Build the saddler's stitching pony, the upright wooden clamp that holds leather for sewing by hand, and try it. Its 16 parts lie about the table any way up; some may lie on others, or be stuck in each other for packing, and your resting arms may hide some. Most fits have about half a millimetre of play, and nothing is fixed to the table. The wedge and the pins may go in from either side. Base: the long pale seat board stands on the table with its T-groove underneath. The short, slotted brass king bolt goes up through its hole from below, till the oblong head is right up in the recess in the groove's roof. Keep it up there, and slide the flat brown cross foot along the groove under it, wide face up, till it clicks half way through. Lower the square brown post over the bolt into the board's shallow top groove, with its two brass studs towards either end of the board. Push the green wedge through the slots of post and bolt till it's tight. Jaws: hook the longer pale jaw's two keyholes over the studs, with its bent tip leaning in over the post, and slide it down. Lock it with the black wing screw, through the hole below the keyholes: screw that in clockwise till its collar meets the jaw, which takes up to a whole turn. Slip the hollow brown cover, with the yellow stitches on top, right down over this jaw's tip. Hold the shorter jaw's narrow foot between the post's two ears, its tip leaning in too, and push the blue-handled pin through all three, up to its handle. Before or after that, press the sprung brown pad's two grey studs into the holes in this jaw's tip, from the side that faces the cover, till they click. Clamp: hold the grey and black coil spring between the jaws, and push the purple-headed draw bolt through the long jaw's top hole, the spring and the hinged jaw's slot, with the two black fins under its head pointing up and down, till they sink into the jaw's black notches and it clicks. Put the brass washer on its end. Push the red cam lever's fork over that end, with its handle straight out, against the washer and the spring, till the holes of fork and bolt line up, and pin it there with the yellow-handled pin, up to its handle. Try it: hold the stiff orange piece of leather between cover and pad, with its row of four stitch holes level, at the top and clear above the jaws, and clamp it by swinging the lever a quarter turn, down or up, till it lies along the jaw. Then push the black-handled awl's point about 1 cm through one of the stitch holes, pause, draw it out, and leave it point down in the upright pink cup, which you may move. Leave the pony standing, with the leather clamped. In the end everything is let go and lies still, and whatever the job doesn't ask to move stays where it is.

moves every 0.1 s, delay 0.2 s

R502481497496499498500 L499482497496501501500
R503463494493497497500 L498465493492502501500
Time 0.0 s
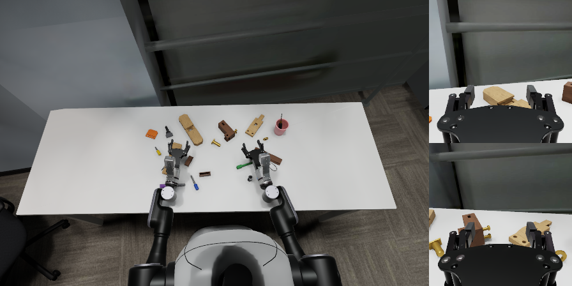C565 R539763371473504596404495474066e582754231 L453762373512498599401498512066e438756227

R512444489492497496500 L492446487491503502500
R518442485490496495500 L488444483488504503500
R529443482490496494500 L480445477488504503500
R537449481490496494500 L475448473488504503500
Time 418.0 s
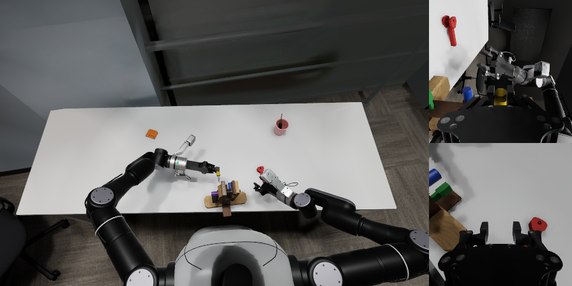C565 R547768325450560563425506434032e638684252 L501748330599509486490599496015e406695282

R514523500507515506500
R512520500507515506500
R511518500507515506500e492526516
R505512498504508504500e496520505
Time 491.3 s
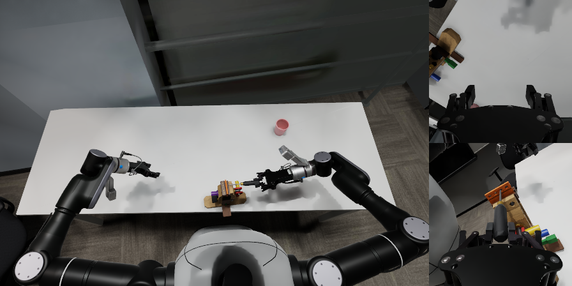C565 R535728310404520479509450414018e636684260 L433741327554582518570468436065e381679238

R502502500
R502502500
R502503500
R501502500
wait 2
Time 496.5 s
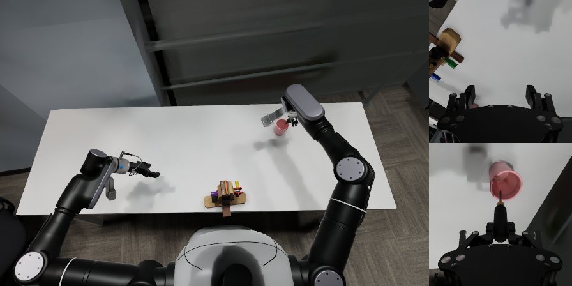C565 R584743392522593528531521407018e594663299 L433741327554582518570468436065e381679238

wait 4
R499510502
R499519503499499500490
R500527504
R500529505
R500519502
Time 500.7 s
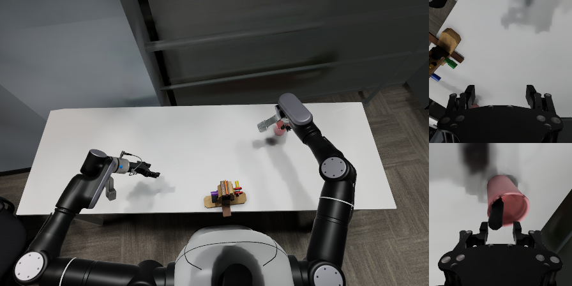C565 R582757394522594528532520407033e591672302 L433741327554582518570468436065e381679238

R497469493
R498481496
R500492499
hold
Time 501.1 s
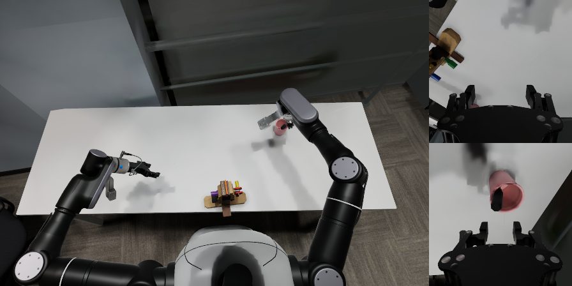C565 R581748392522594528533520408033e593667300 L433741327554582518570468436065e381679238

hold
hold
hold
hold
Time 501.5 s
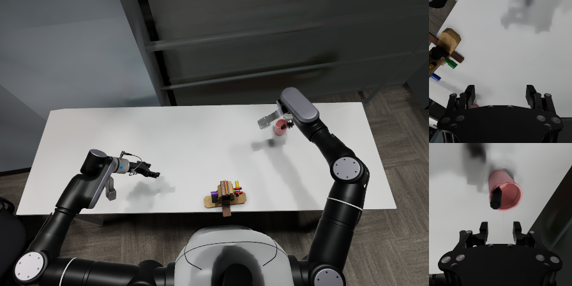C565 R581748392522594528533520408033e594666300 L433741327554582518570468436065e381679238

hold
hold
hold
hold
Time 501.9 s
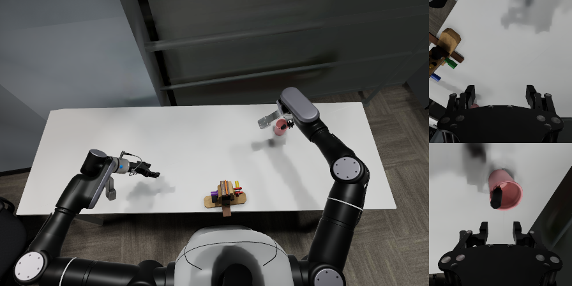C565 R581748392522594528532520408033e594666300 L433741327554582518570468436065e381679238

hold
hold
hold
hold
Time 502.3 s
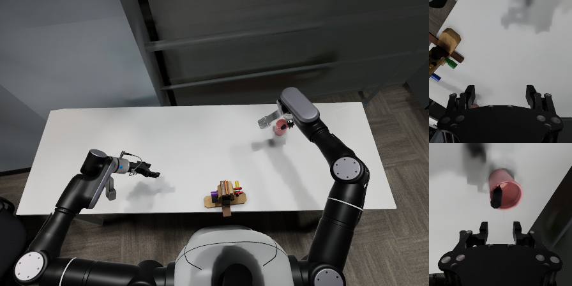C565 R582748392522594528532520408033e594666300 L433741327554582518570468436065e381679238

done
